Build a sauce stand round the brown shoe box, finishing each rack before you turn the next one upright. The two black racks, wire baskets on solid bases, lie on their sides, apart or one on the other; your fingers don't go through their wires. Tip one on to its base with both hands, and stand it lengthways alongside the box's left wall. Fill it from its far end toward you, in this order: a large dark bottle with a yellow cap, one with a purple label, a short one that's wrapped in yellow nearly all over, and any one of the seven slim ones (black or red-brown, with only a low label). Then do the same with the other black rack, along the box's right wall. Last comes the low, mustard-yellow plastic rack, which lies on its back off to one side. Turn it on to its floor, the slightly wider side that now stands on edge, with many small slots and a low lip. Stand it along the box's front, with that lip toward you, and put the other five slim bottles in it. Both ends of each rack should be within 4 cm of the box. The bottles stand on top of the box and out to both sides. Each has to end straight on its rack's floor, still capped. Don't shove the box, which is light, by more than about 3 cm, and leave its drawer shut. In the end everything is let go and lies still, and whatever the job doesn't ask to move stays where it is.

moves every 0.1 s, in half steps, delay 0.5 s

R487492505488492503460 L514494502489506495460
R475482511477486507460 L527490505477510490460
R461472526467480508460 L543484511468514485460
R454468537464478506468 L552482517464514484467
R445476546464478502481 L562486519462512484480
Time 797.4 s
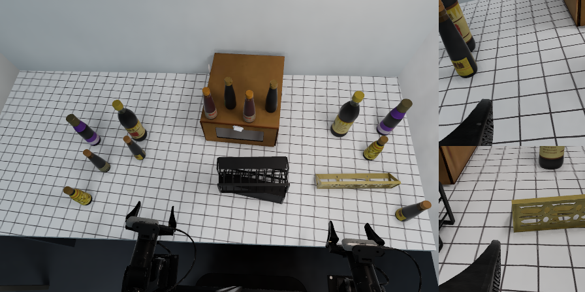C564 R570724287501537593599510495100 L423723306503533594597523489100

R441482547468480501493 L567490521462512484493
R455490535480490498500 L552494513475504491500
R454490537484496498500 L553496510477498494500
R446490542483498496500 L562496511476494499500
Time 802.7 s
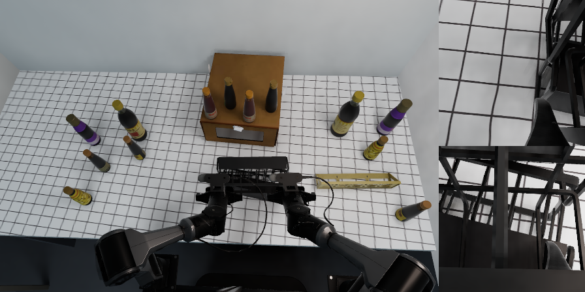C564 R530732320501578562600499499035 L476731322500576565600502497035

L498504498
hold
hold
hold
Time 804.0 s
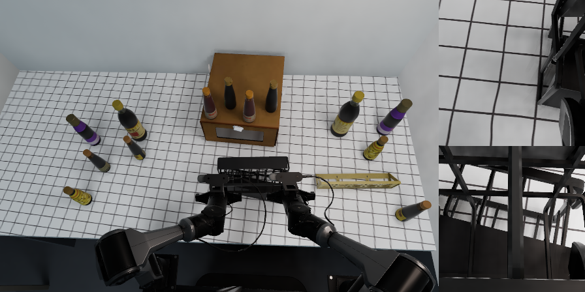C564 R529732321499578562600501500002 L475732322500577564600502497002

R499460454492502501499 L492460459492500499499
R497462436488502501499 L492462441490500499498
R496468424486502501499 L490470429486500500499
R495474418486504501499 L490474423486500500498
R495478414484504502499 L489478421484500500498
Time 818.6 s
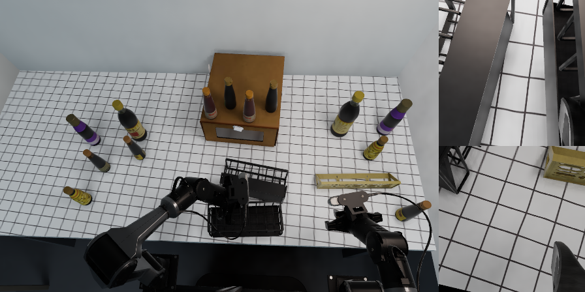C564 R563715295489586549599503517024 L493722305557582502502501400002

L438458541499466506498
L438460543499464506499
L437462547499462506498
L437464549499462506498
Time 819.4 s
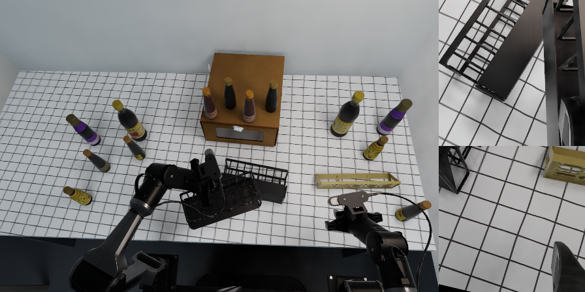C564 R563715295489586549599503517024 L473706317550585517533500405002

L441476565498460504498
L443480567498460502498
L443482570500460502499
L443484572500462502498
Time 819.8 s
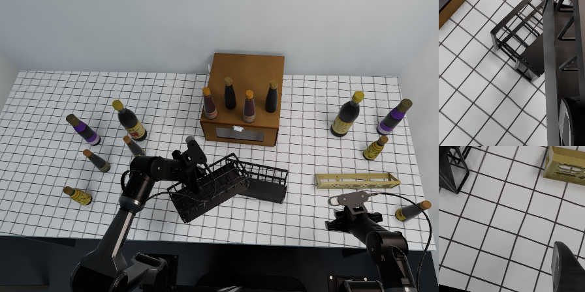C564 R563715295489586549599503517024 L463699324543586527552501415002

L444486574500462502499
L446488576500464502499
L446492578502466500499
L446494580502466500498
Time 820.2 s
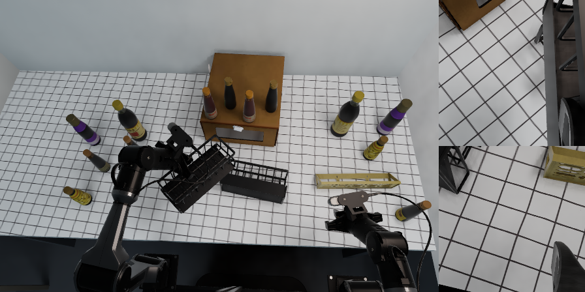C564 R563715295489586549599503517024 L453694334534587535570501429002

L448496582502468500498
L451496584504470500499
L453500584504472500498
L453504584506474499499
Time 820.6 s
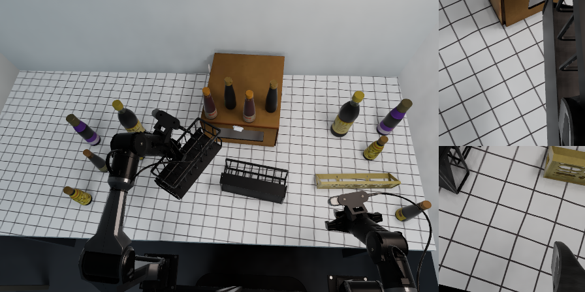C564 R563715295489586549599503517024 L445691345525588541583502445002

L455510585506476501499
L457512589506476501498
L462514593508478501499
L464516594510480499498
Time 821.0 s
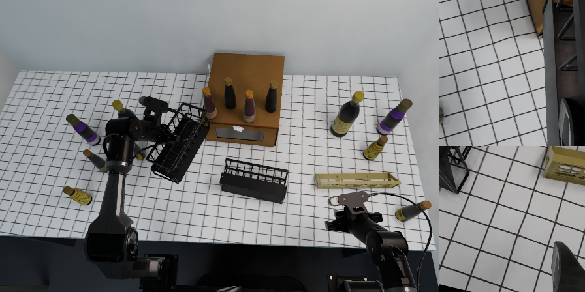C564 R563715295489586549599503517024 L437690357518588545592501460002

L470522592510484499499
L472526592510486501498
L478532591510488501498
L482534590512488501498
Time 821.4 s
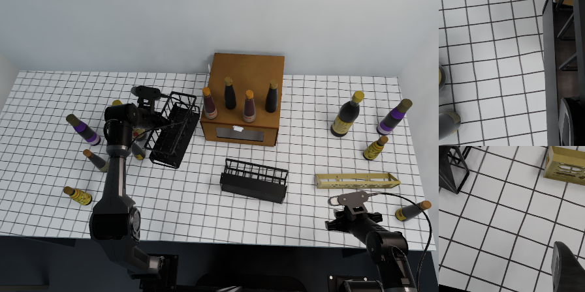C564 R563715295489586549599503517024 L430693369512588546596501473002

L489538588512492501498
L493542585512494503498
L501546580512496503498
L508548578512498503498
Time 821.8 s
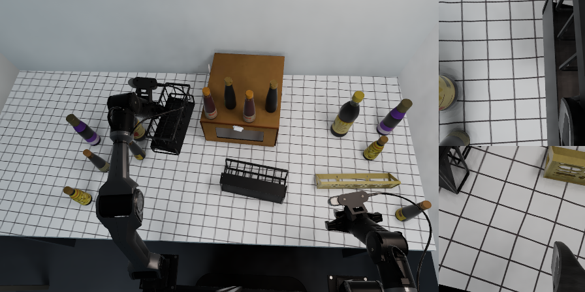C564 R563715295489586549599503517024 L426698381509587548598500481002

L516550573512500501498
L526550570512502501499
L531552563512504503498
L534554559512504503498
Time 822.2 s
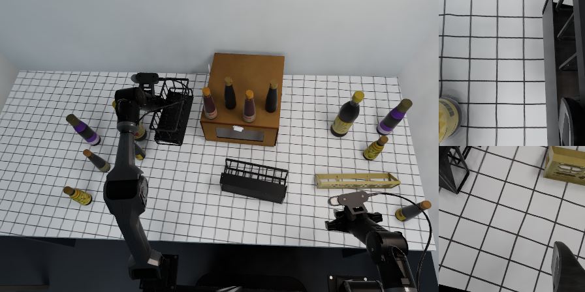C564 R563715295489586549599503517024 L424707393507587549599500486002

L538556550512504503499
L537552544512504503498
L528532535512504501498
L523528528512504501498
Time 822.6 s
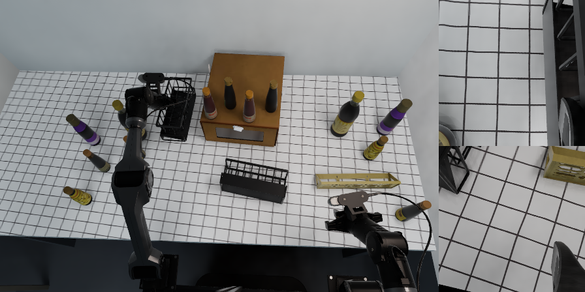C564 R563715295489586549599503517024 L426718402507587550599500487002

L520526522510502501498
L520524520510502501498
L520522518508502501498
L518516516508502501499
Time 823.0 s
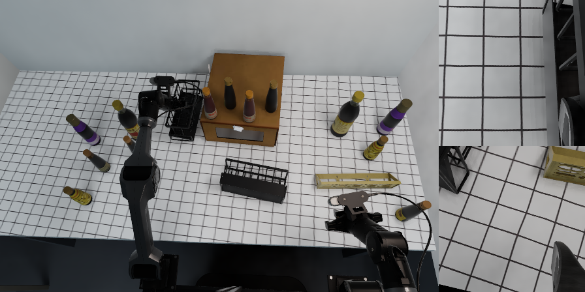C564 R563715295489586549599503517024 L431729408507586550599501485002

L516510514508502501498
L513508513510502503498
L511508513510502503499
L511510511508500501498
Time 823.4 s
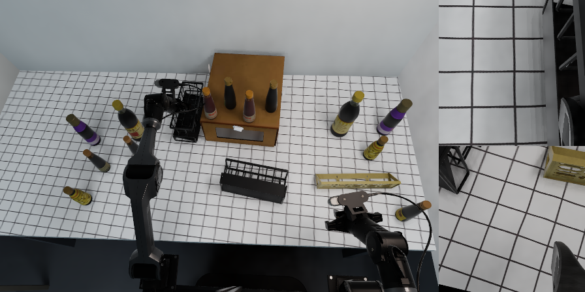C564 R563715295489586549599503517024 L433734409508586551599501484002

L513512507506502501498
L511512505
L508510503
L508508501
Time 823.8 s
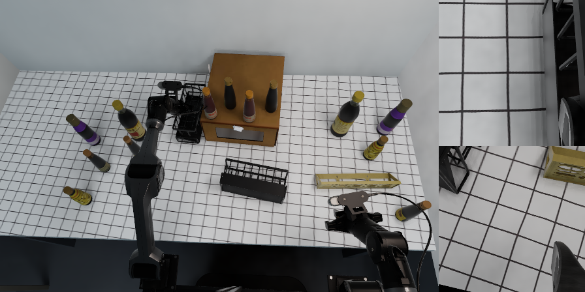C564 R563715295489586549599503517024 L435737410508585552599501484002

L508508501
L508508501
L508508501
L506508501
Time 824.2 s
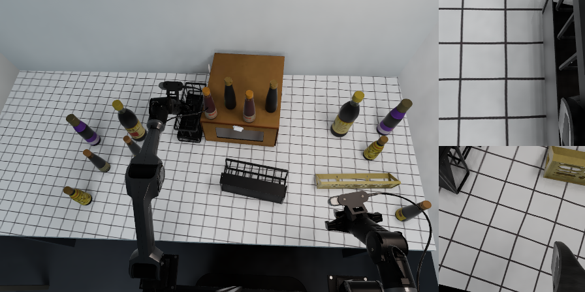C564 R563715295489586549599503517024 L436738411508584554599501484002

L504506500
L502506498
L502504498
L500504500
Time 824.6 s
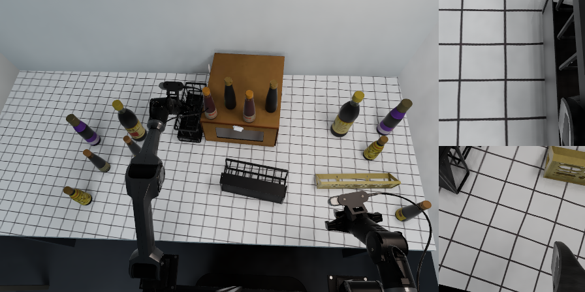C564 R563715295489586549599503517024 L436738411508584554599501484002

L500504500
hold
hold
hold
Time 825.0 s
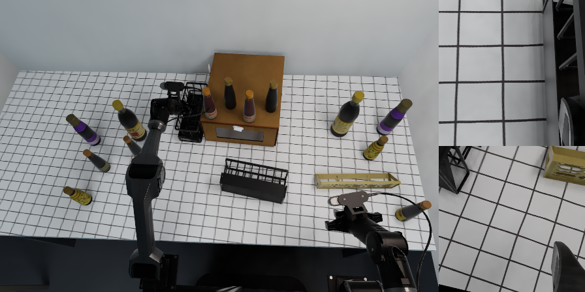C564 R563715295489586549599503517024 L437739411508583555599501484002

L500502500500500500540
L500502500500500500540
L500502500500500500540
L496502500498498500538
L494504501498498500524
L496502500498498500510
L496502498
hold
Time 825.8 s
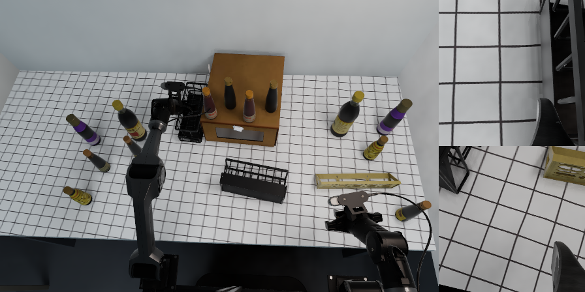C564 R563715295489586549599503517024 L438738411508583555599501483038

hold
L499478488
L496454478
L490434465
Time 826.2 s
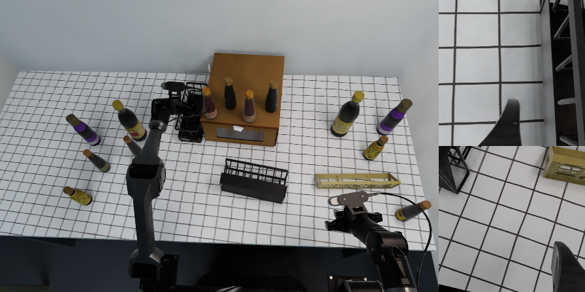C564 R563715295489586549599503517024 L438739411508583555599502483069

L485422457502498500500
L472430447502492500500
L460444442500488500500
L451458437500484500500
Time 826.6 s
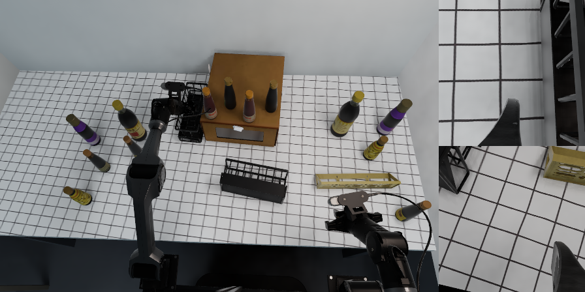C564 R563715295489586549599503517024 L437738410508584554599502483069

L447464437502484500500
L445466438504484500500
L447468437506486499500
L447470435506486499500
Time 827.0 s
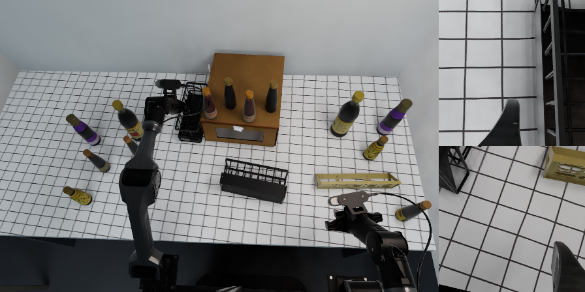C564 R563715295489586549599503517024 L436726404507583555599502485069

L447472435506486499500
L447472435506486499500
L447472435506486501500
L447474435506486501500
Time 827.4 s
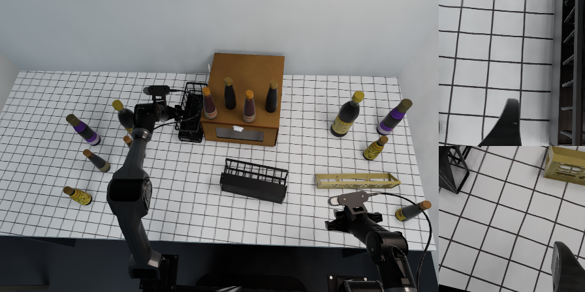C564 R563715295489586549599503517024 L428721393503584554600502493069

L445474436508486501500
L445474436508486501500
L445476436508486501500
L445476436508486501500
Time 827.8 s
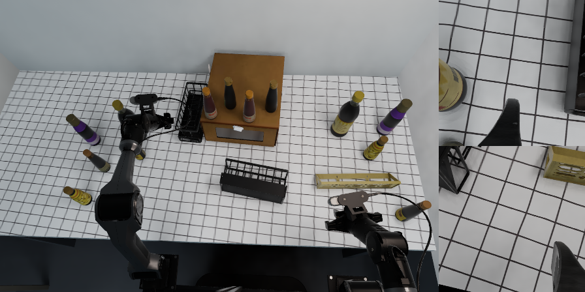C564 R563715295489586549599503517024 L420716382499583556600501500069

L447480439508486501500
L463486458506490501500
L470490465506490499500
L473494469506492499500
